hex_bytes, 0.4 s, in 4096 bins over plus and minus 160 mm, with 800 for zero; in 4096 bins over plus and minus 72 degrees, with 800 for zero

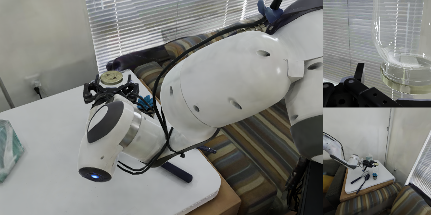R -139 515 676, 0 2 100, -100 -1 0, 88. Camera 683, 0 69 73, 100 0 0

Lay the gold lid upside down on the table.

8048098068028048057E0
